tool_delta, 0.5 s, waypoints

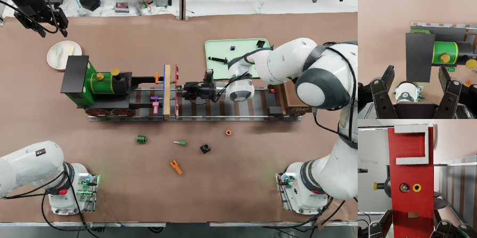R -18 897 477, -100 0 1, 0 100 1, 64. L -438 583 536, -1 100 -1, 100 1 4, 70. Camera 1039, -1 94 35, 100 1 0

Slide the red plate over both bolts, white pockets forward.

R501500503499499500460 L500500500500500500499
